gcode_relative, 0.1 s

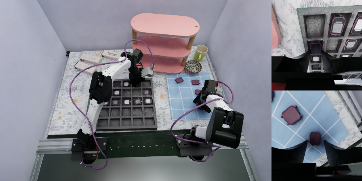R 215 -397 25, 33 -35 -88, -72 -70 1, 63. L 397 23 55, -3 -33 -94, -100 2 2, 41. Camera -197 9 938, 51 1 -86, -2 -100 -3

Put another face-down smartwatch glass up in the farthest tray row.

T1 G91 G1 X0.0 Y0.0 Z0.0 A0.0 B0.0 C0.0 S63.7
T2 G91 G1 X-0.4 Y0.2 Z-3.8 A0.0 B0.0 C0.0 S29.4
